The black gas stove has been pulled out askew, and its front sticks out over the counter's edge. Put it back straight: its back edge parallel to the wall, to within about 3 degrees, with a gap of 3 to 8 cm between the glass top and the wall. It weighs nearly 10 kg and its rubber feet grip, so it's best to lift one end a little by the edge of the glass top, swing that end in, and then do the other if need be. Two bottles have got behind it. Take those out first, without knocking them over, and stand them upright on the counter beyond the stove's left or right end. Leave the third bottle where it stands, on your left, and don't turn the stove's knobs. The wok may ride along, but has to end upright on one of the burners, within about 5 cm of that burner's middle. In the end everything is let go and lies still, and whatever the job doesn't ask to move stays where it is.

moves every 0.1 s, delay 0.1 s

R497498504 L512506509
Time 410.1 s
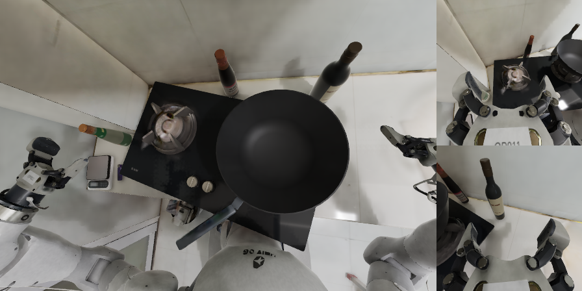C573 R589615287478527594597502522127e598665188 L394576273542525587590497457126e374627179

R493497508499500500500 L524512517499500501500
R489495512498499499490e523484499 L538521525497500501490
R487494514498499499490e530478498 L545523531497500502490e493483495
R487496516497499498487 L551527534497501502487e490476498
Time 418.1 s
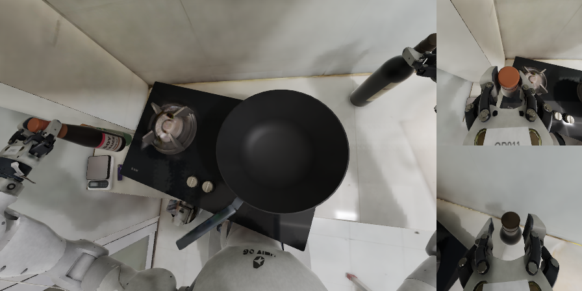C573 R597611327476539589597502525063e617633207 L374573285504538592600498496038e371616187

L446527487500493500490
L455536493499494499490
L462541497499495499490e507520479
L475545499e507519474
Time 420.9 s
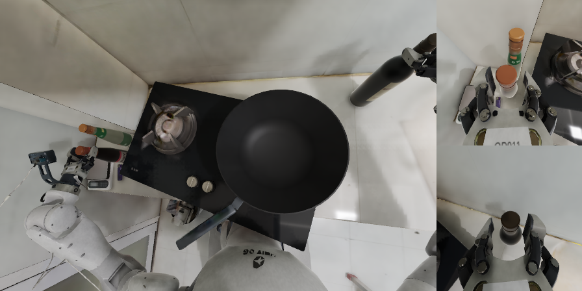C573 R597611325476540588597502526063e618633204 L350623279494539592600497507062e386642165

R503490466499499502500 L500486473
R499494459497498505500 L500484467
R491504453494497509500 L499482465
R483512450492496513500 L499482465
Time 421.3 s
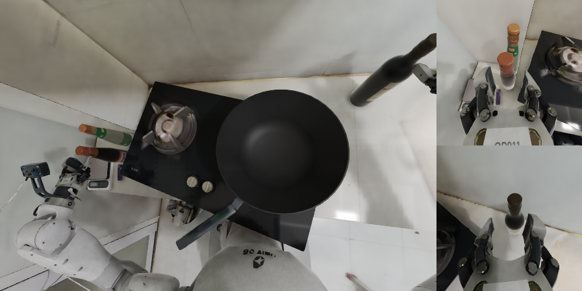C573 R596610307467542585595515529063e622635192 L351617266495539592600497507062e388643159

R475522448490494517500 L499484470
R472527447488493520500 L499487475e501491480
R470530446488494521496 L499492487e498489481
R469529446488494522500 L497498495
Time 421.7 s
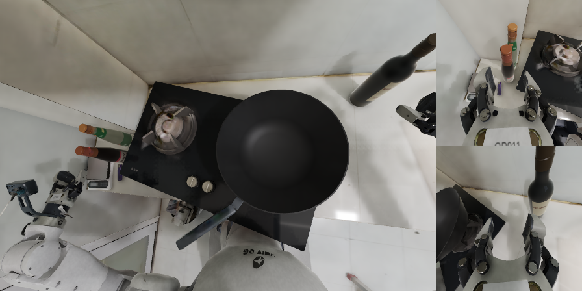C573 R586619287450544574585542532062e621642180 L352613258494538592600497508062e390642155

R469528446488493522500e479531463
R470527447488493522500e478526458
R471531447487494521500 L500498500
R470530447487494522500 L500498500e498493493
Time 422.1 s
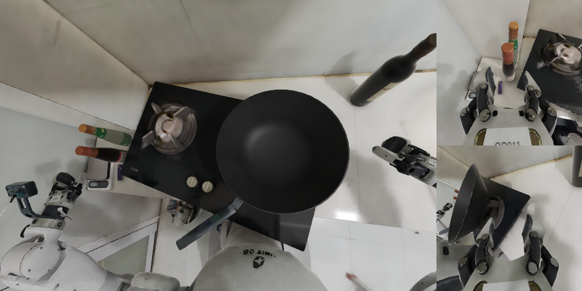C573 R574630265429538559563572529060e611654165 L352613258494538592600498508062e390641152

R469528446488494522495e464518450 Le497493493
R469528446488494522495e465508444
R470531446487494521495
R469530446487493522500
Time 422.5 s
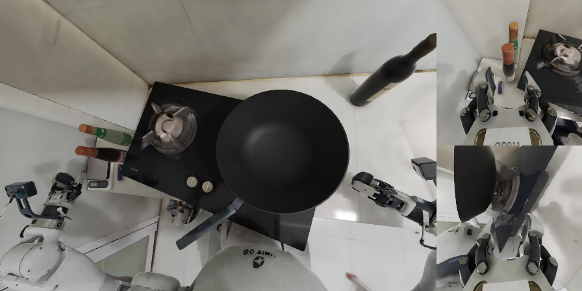C573 R562641243414523546534592518055e597660145 L352613258494538592600498508062e389640151

R470527448487494522500e463488448
R470526450487494521500e475473446
R475525457488494517500
R479521464490495514500
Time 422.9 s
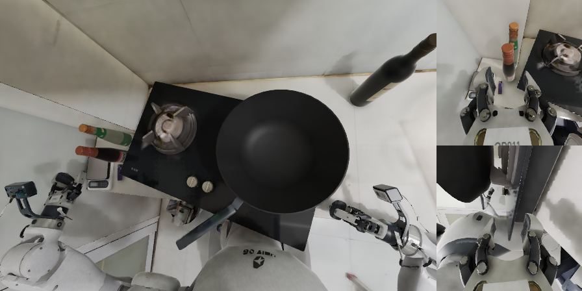C573 R552650223406504535506600504054e586656128 L352613258494538592600498508062e389640151

R489511481495498508500e498482482
R496504493498500503500e502490492
hold
hold
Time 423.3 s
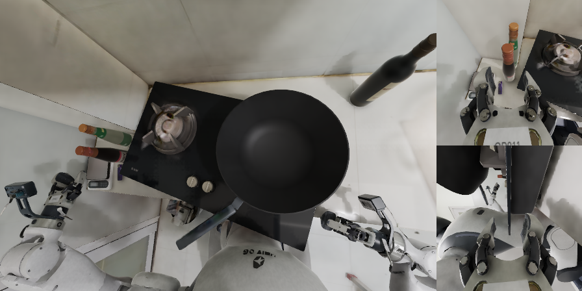C573 R549653218406499533499600499054e585650122 L352613258494538592600498508062e389639151

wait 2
R493500503500500500493
R486500506500499500493
R479499509500498500486e518492502
R475498511500498500490e524489503
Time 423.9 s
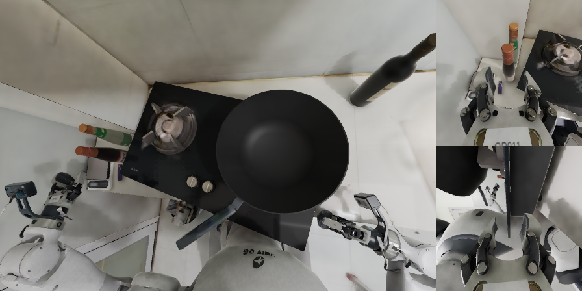C573 R543653222406499533499600499041e587650123 L352613258494538592600498508062e389639151

R476500506499498500490
R481500505500498500494
R489499503500499500464e515493504
R495498502501499500466e518489502
